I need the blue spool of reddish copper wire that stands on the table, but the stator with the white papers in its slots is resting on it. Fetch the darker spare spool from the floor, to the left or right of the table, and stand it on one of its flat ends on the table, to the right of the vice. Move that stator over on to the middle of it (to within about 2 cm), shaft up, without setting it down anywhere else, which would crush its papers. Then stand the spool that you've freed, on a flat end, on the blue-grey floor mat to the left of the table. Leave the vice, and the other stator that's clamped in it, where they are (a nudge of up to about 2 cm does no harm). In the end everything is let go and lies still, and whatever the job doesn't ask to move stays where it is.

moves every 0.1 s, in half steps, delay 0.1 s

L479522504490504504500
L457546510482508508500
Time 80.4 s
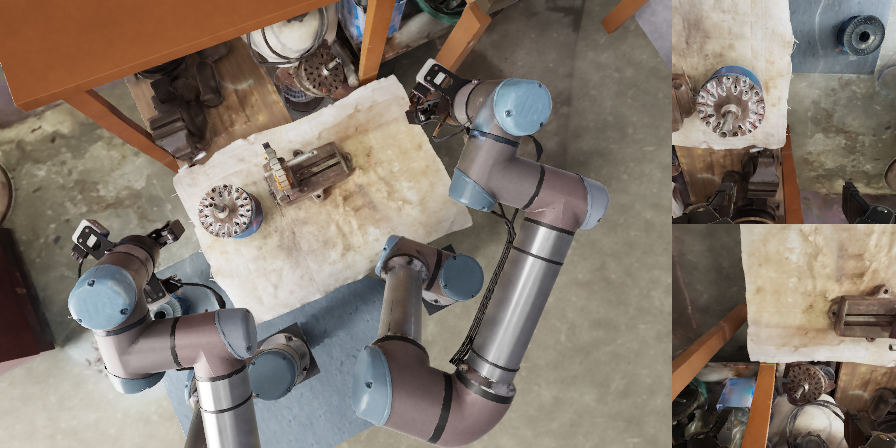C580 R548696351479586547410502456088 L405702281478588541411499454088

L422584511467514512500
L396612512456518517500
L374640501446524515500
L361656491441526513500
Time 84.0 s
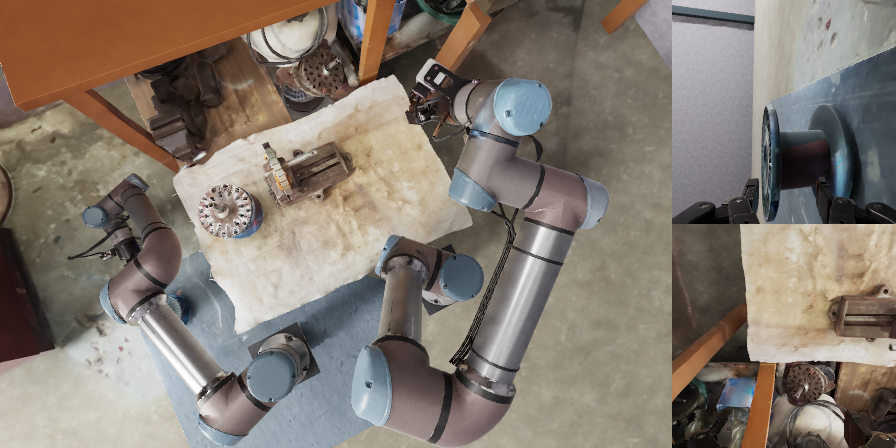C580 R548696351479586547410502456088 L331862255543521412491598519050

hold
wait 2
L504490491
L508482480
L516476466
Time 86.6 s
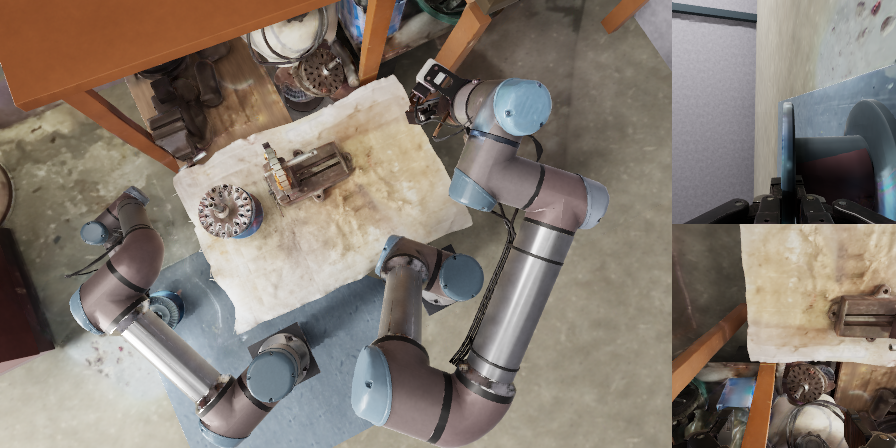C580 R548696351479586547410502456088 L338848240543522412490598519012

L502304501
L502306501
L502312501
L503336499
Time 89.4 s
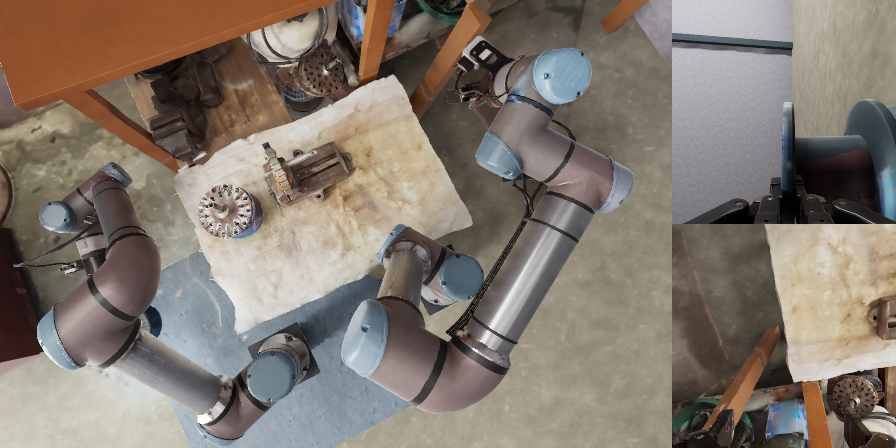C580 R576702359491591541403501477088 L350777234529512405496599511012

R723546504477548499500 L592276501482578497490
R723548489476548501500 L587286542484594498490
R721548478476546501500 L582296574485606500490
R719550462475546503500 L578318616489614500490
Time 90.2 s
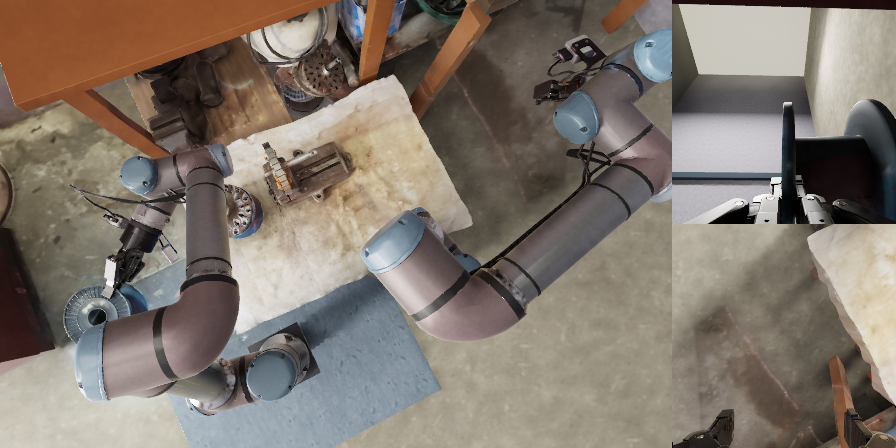C580 R628713356504597522401500516088 L370730251452500412500600500012

R698554401478544506500 L609398693500608500490
R690554389477544508500 L624406689500606500490
R685556379479544509500 L636410685500606500490
R669554377479540509500 L649416680500606500490
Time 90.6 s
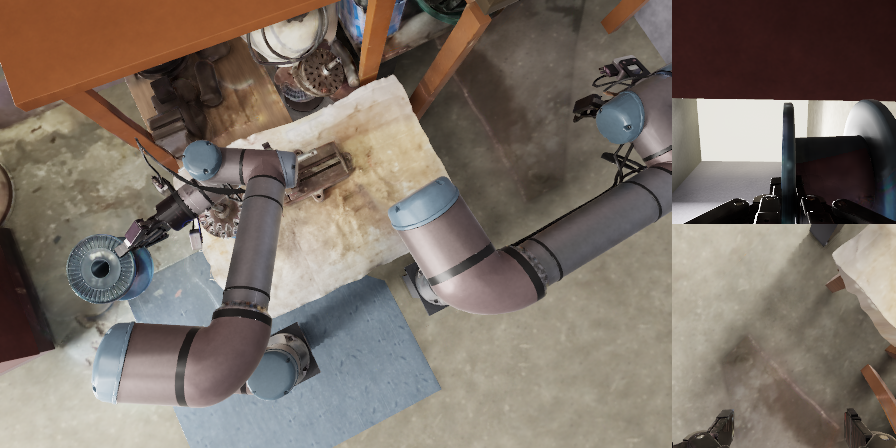C580 R652720345504599512406500534088 L382717274418500442500600500012

R655552375481538510500 L660420675500606500490
R625544389484532508500 L667430672500608500490
R601536405486526507500 L672438672500610500490
R567524432491518505500 L677450669500610500490
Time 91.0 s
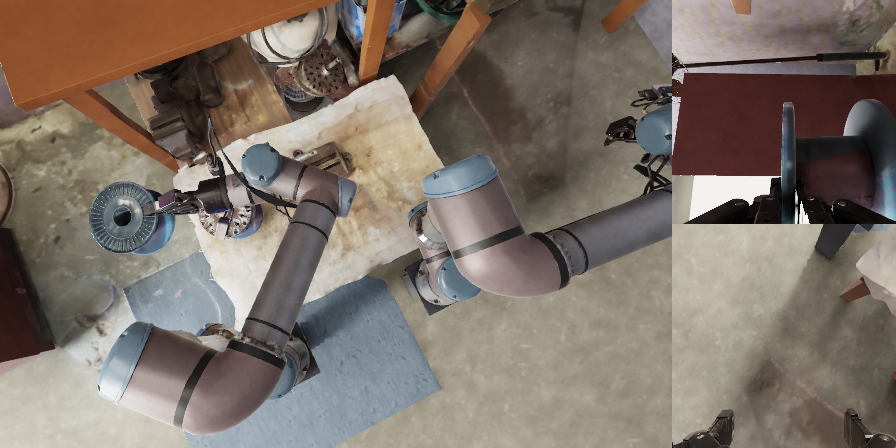C580 R671726331502600504412500548088 L400708296401500483500600500012

R542516456495512502500 L682460669500612500490
R523508475497506501500 L690472664500612500490
R512504487 L695482662500612500490
R507502494 L704494652500610500490
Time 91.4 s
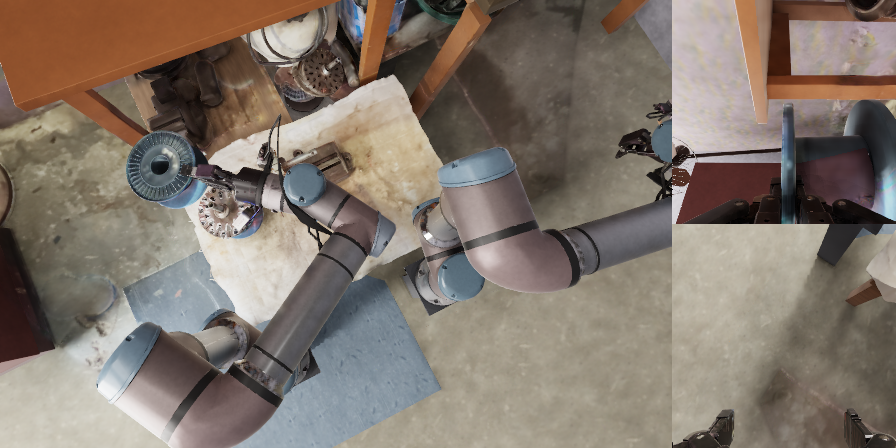C580 R677728324501600501415500553088 L421703317404500529500600500012

R503500497 L709502645500610500490
L718512634502608501490
L721520625500608500490
L728532608500608500490
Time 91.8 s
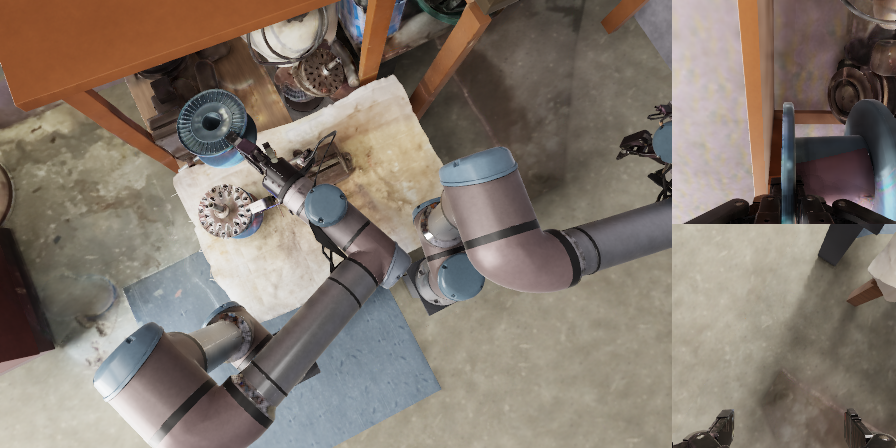C580 R678728324501600501416500554088 L446703335427500569499600500012

L733538597500610500490
L738546573501610498490
L742552553501612498490
L744554522501612498490
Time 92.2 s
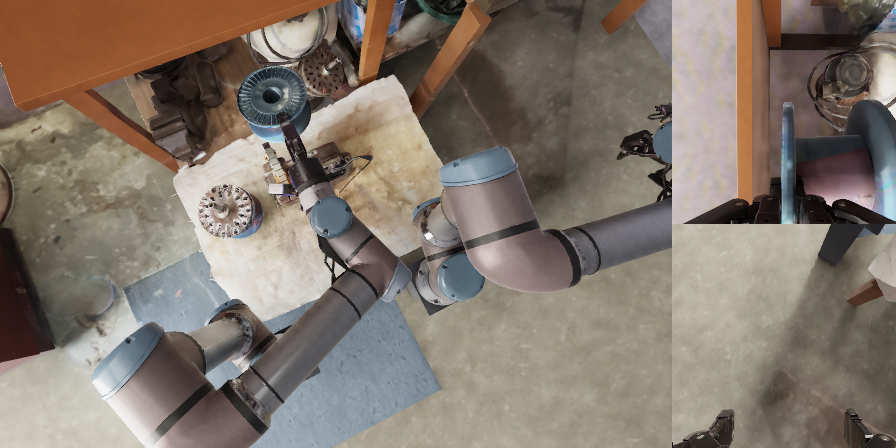C580 R678728324501600501416500554088 L473707348465500594499600500012

L746556496501612498490
L740566468501608498490
L732576450501604498490
L710600441501592498490
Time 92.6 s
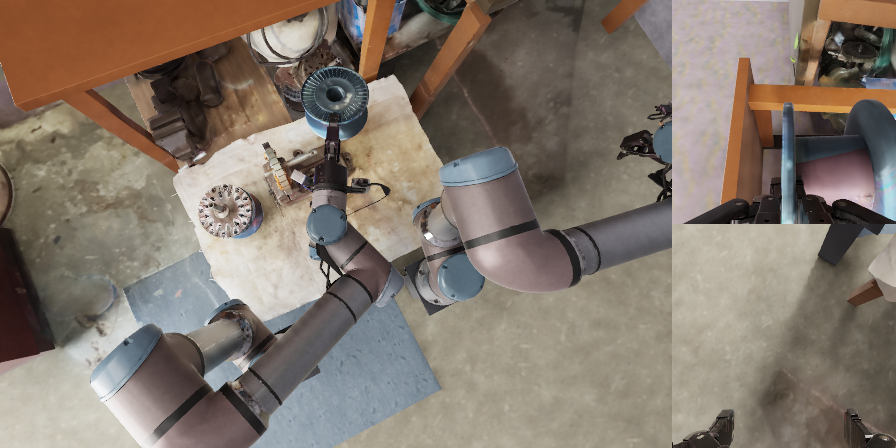C580 R678728324501600501416500554088 L503715350511500599500600500012

L694624439500580500490
L659652450500560500490
L632672461500544500490
L600690472501528498490
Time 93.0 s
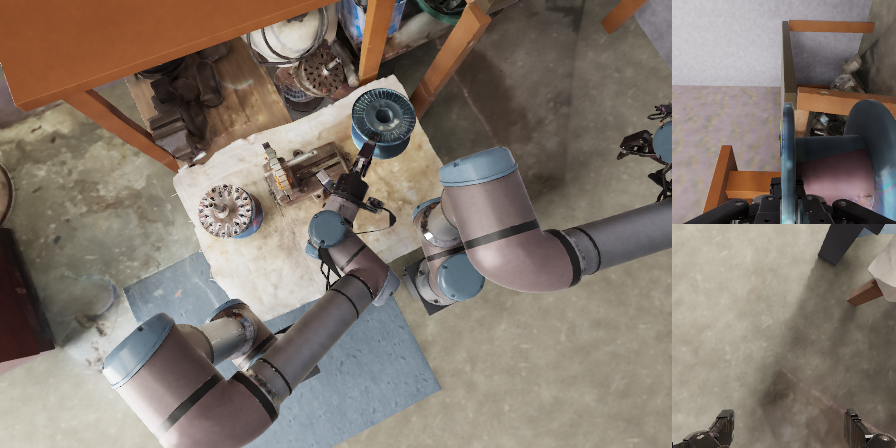C580 R678728324501600501416500554088 L527729343544501590499600499012

L575702481501516498490
L550692484501508498490
L532678485
L518648488
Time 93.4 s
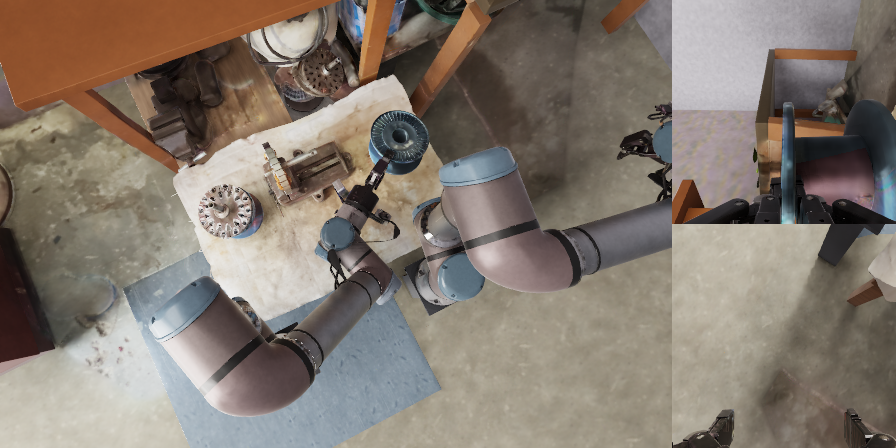C580 R678728324501600501416500554088 L537753341552501585500600499012

L511622489
L505592493
L502572494
L499546497
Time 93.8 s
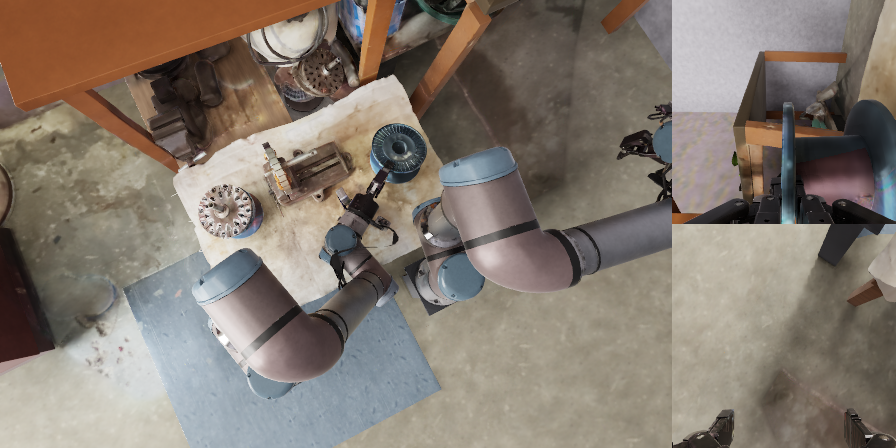C580 R678728324501600501416500554088 L539770339552501585500600499012

L499528497
L500512500
L500504500
hold
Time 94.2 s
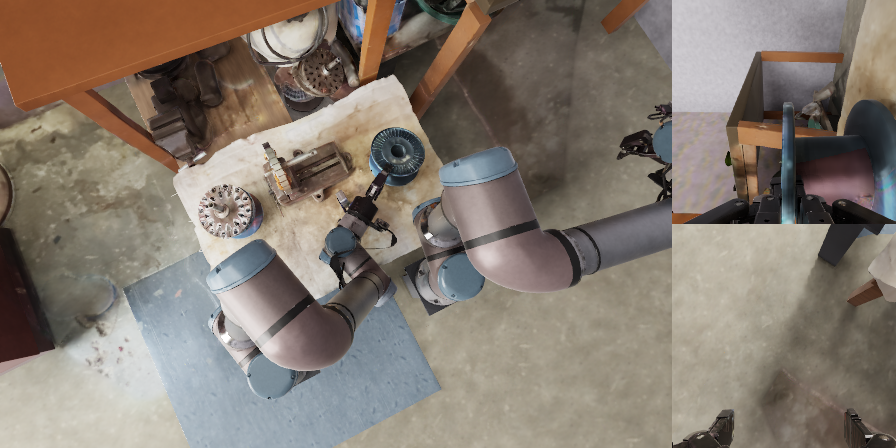C580 R678728324501600501416500554088 L539774339552501585500600499012

hold
hold
hold
hold
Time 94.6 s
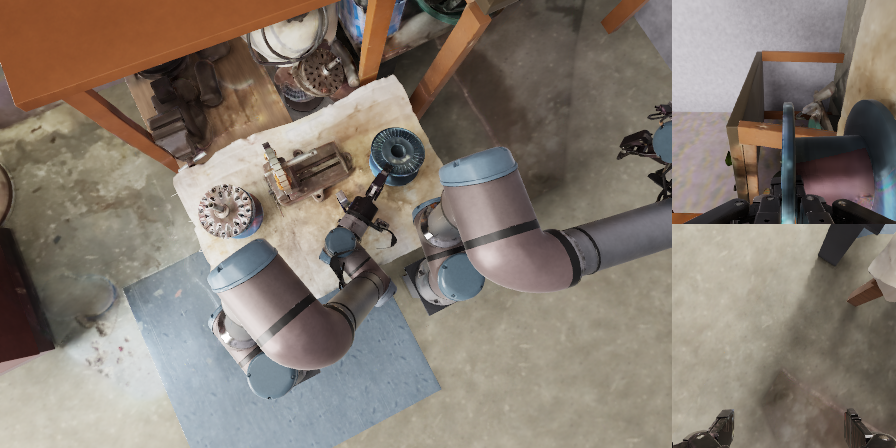C580 R678728324501600501416500554088 L539774339552501585500600499012

hold
hold
hold
L500500500500500500522
L500500500500500500522
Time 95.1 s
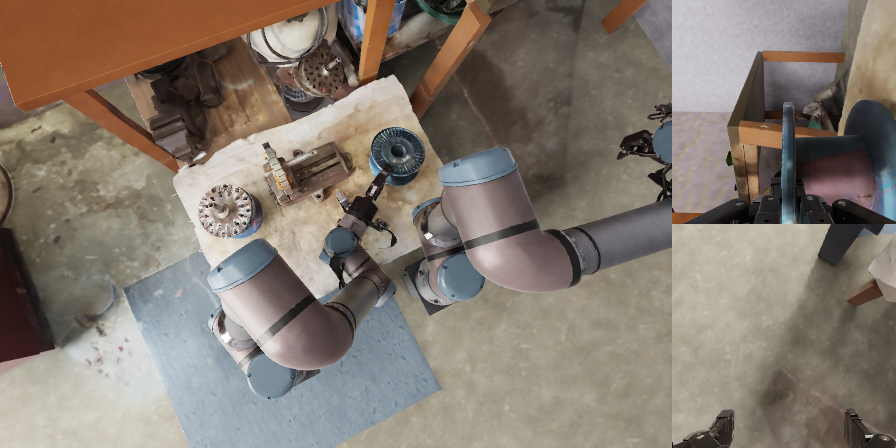C580 R678728324501600501416500554088 L539774339552500585500600500012

L500500500500500500540
L500500500500500500540
L500500500500500500540
L498500499500500500534
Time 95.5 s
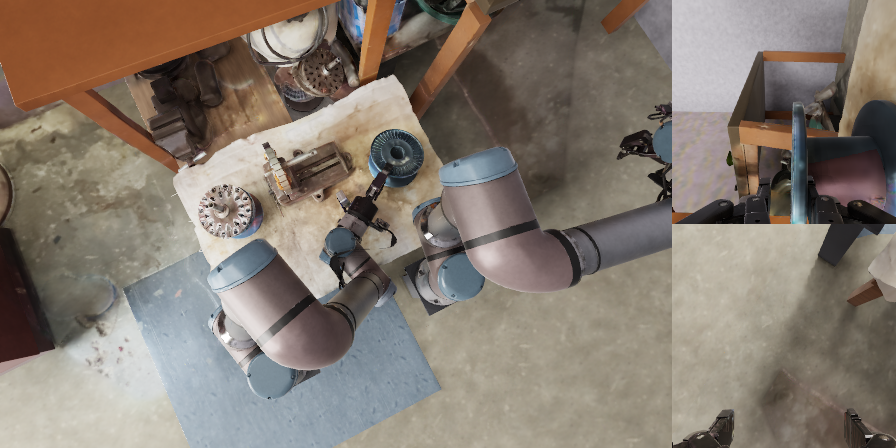C580 R678728324501600501416500554088 L539774339552500585500600500036

L483502472500500500523
L470504447500500500512
L460474428500500500511
L457442420500500500505
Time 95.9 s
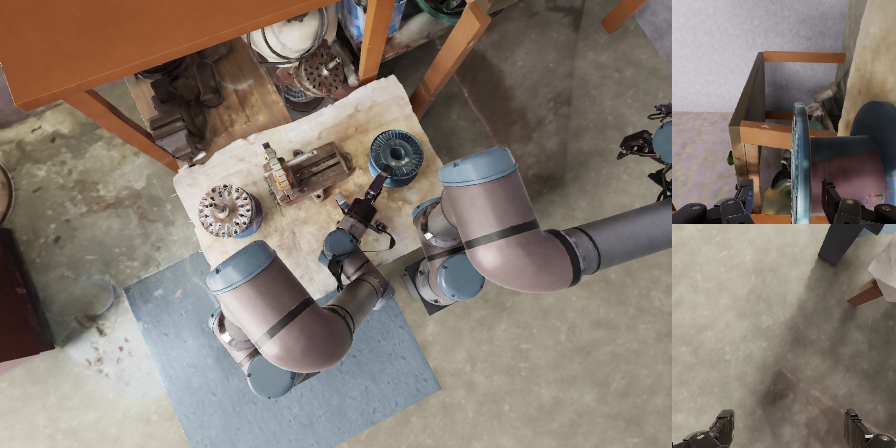C580 R678728324501600501416500554088 L537774337552500585500600500061

L466388434
L477346452
L466320477499490502500
L451304499499480502500
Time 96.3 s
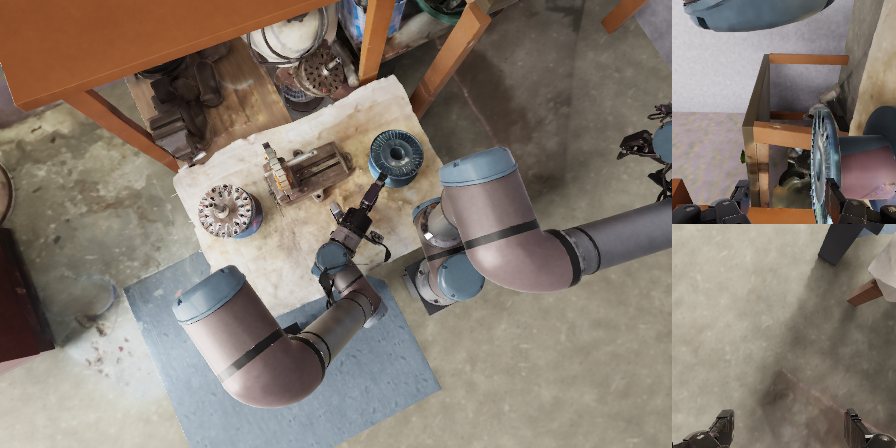C580 R678728324501600501416500554088 L533763329552500585501600500064

L413314534500456500500
L377330558500436500500
L341360573502414501500
L314386580502398501500
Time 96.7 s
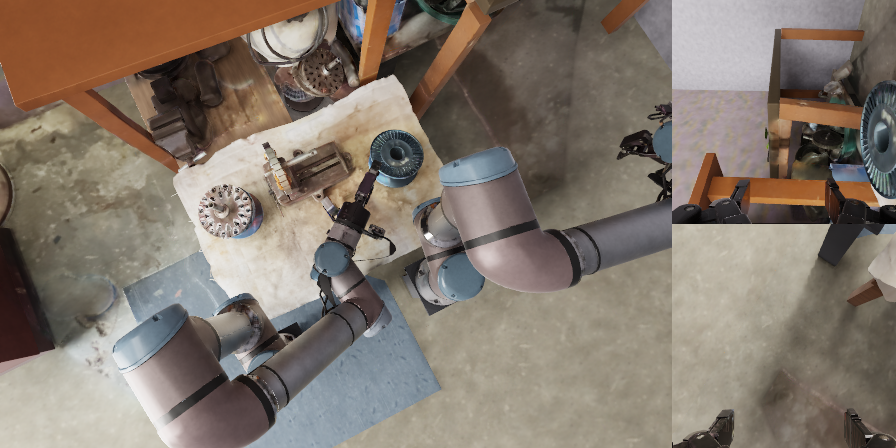C580 R678728324501600501416500554088 L525740332538500592500600500064

L296404561500388500500
L285416540500382500500
L280424503500380500500
L280428473501378498500
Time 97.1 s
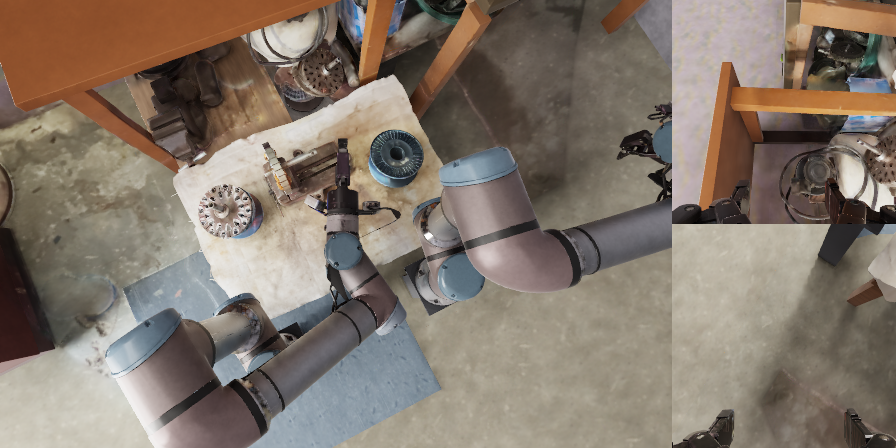C580 R678728324501600501416500554088 L501728341494499600500600501064

L283434440502378494500
L284440414503378493500
L288450390507378488500
L294456371512378486500
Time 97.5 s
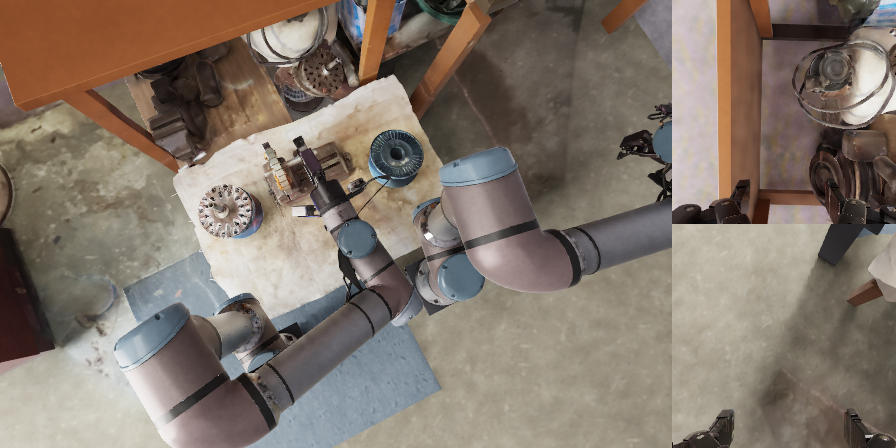C580 R678728324501600501416500554088 L474719336446499584502600502064

L305462353519378484500
L314468342526380485500
L328478335532382485500
L338484330538384487500
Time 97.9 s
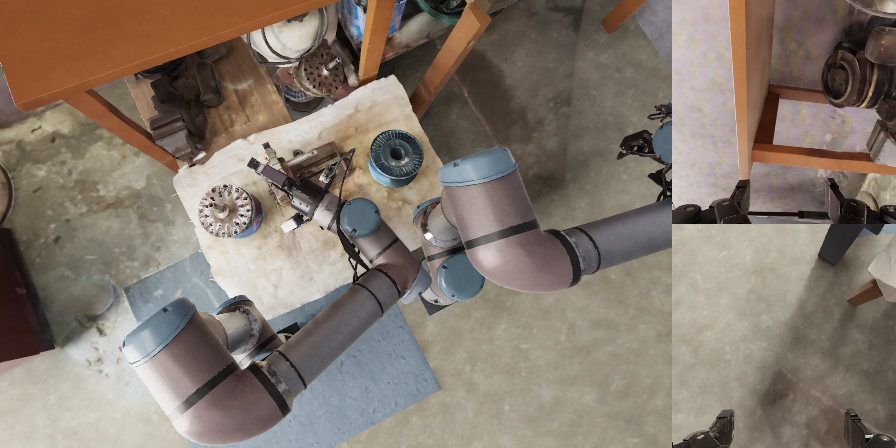C580 R678728324501600501416500554088 L450714319412500548506599511064

R476498521500494500500 L349494330544386492500
R453496541500486500500 L360500330549386496500
R411490570498476499500 L370508332552388504500
R377488590498466499500 L378512334555390509500
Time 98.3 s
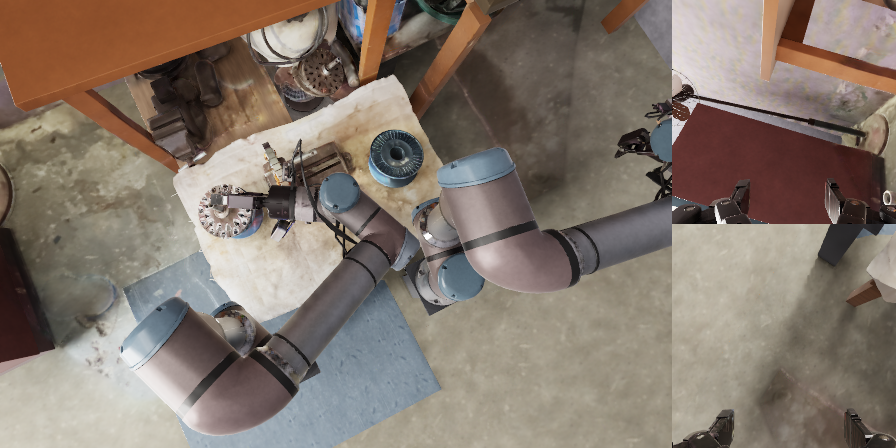C580 R676728326501600501414500552088 L430713299400500501501595530064

R344486601498460499500 L392518335556392516500
R323484605498454499500 L404520338556394523500
R307484598498450499500 L420522340554394531500
R296484592498448499500 L434524344550394536500
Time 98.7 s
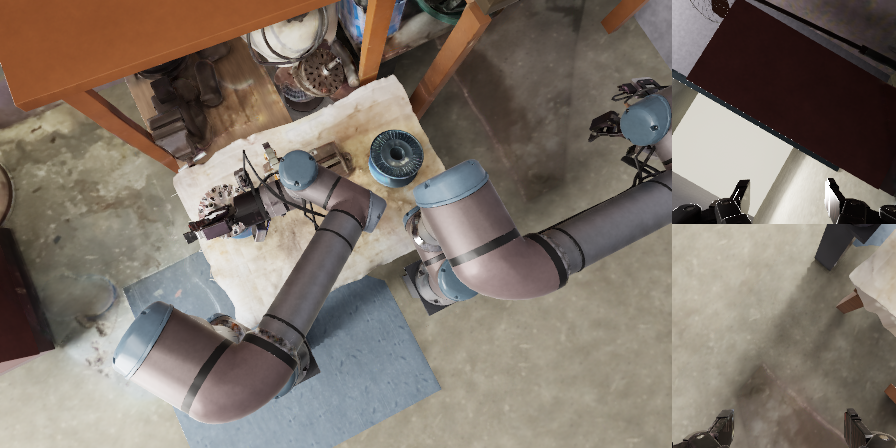C580 R659726338501600500407501538088 L416715279410500457478586547064

R287486577498448499500 L451526350545394542500
R281486566496446498500 L466526356541394547500
R277488549496446498500 L482526365535396553500
R273490537496444498500 L493526374531396556500
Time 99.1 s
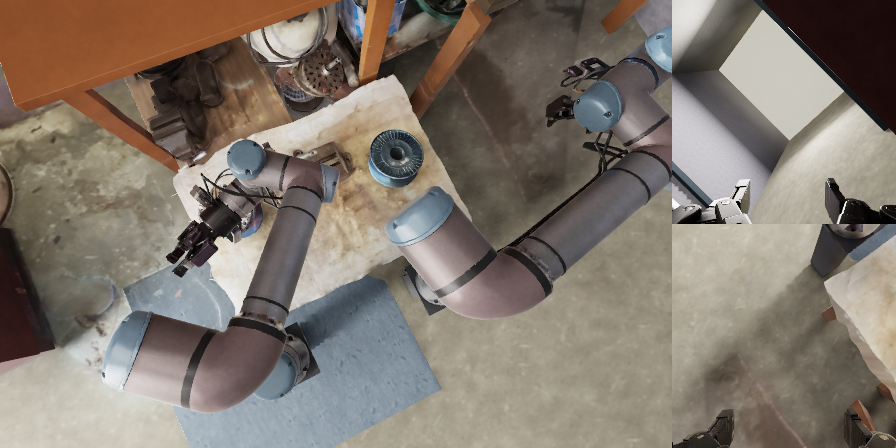C580 R634725348502600500401502517088 L409718261437500422444570545064

R272490519496444498500 L505528387523396559500
R271492506499442497500 L511528399518396561500
R272492487499442497500 L518528419510396565500
R274494473499440497500 L524530436503396566500
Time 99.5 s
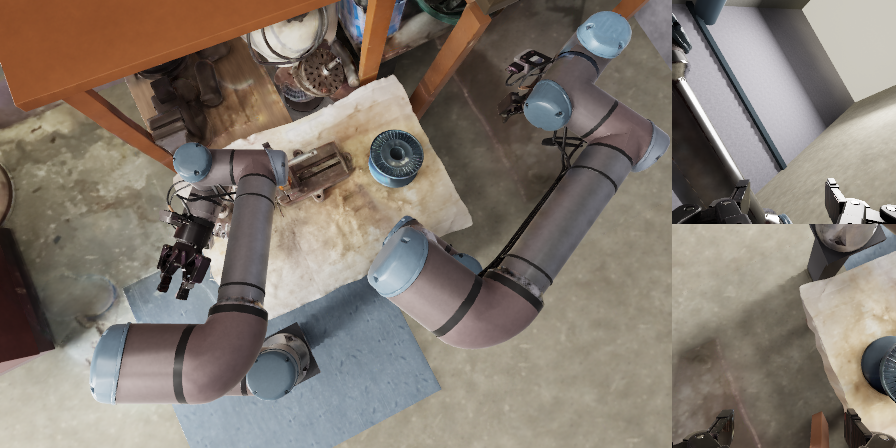C580 R606723352502600499400502493088 L409721246476500403415548521064

R275494458499438497500 L525532460495398569500
R277494448499436497500 L524534479488400571500
R278492440497432497500 L517536505478402571500
R281490434497428497500 L512538524471404572500
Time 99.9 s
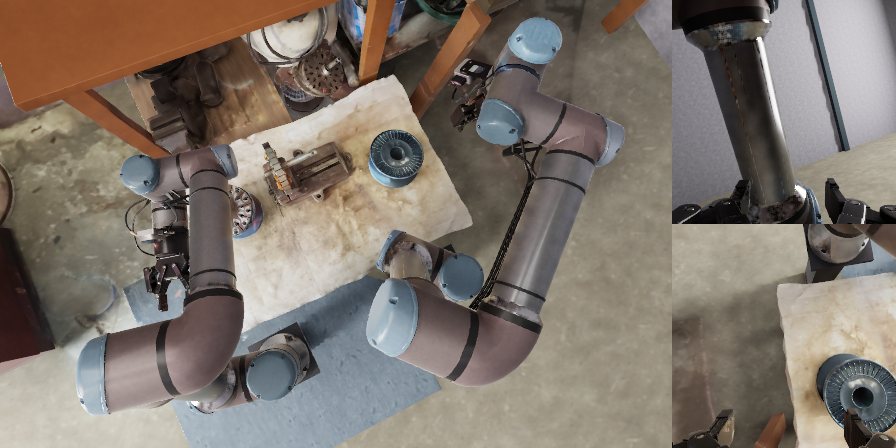C580 R579722348504600500405503468088 L412724240519499402404522482064

R282486431497422497500 L502542544461410568500
R283484429499420497500 L492544557456412566500
R281478432499416497500 L479550573446418562500
R281474439499414497500 L468554584441420560500
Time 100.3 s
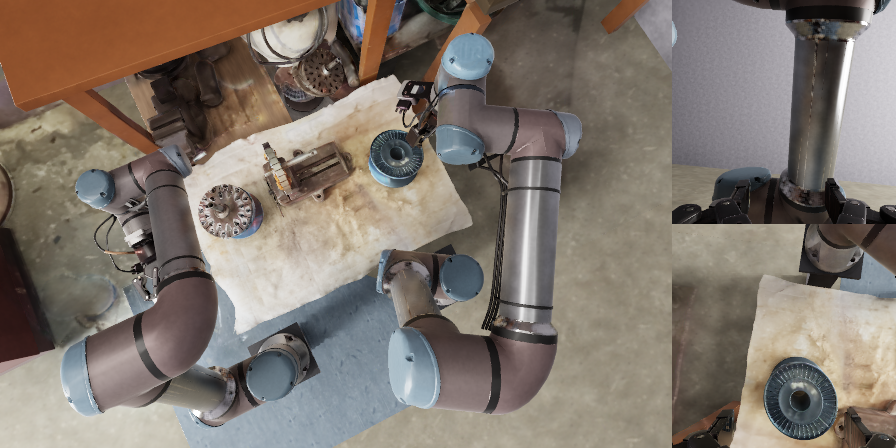C580 R553721340505600500420504441088 L413729244555498416417489446064

R280472447499414497491 L454562596432424555494
R277470454498414495491 L443566602427428552494
R276474462500416496486 L431576610421430546493
R273476470500418496486 L422582613416434541490
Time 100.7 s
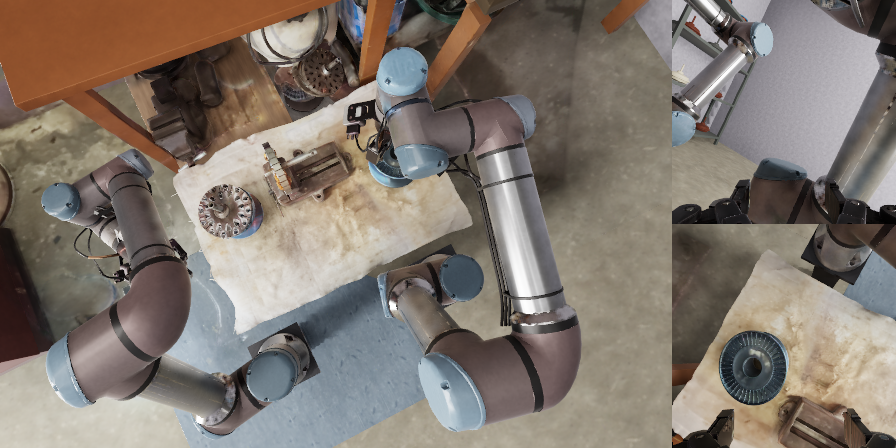C580 R526718334506600502446504416085 L409736255579496440444455430062

R270484475499424497487 L410592615410436535493
R269490479499428497490 L402598613406438529500
R269500479499432497490 L391606609404440524495
R268508477499436497492 L384612604403440516500
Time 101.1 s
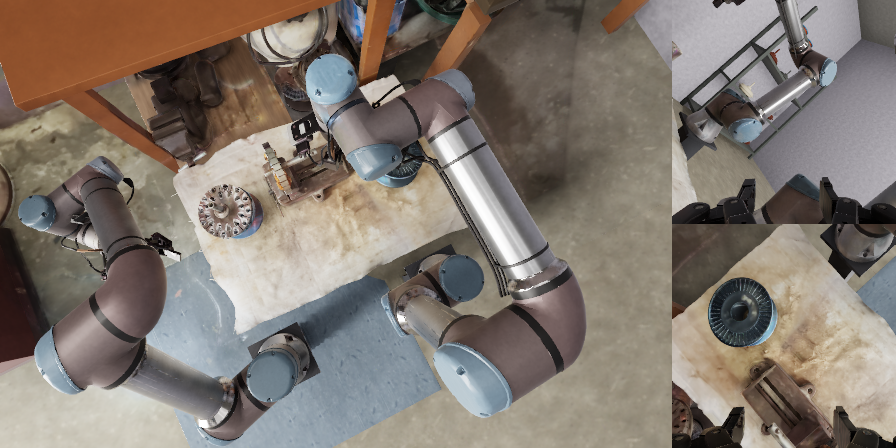C580 R499715331506600503475505403072 L399746269594493466472425440055

R271518467499438497490 L380616594405442511500
R273526459499442497492 L379616585407444505500
R276534445499444497491 L391604566418452499500
R281540434499446497492 L403592553430460497500
